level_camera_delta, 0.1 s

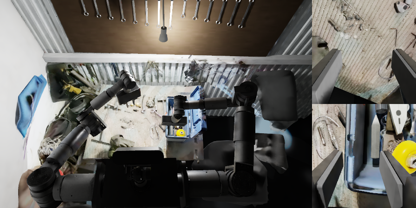R 105 1136 565, -7 96 26, 100 8 -1, 31. L -167 1078 686, 1 100 -2, 87 0 49, 40. Camera 1319, 0 84 54, 100 -1 0

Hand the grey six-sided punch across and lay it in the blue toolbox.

done
